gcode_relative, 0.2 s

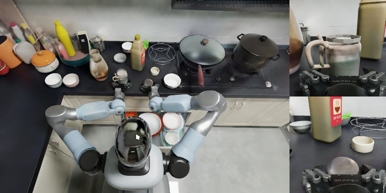R 625 -75 8, 91 16 -39, 17 -99 0, 96. L 644 124 28, 98 0 -19, 0 -100 0, 103. Camera -157 -27 980, 55 -2 -83, 1 -100 3

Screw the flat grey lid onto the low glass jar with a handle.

T1 G91 G1 X1.4 Y0.3 Z-1.1 A0.0 B0.0 C0.2 S55.7
T2 G91 G1 X1.2 Y0.1 Z-0.7 A0.0 B0.0 C0.4 S63.6
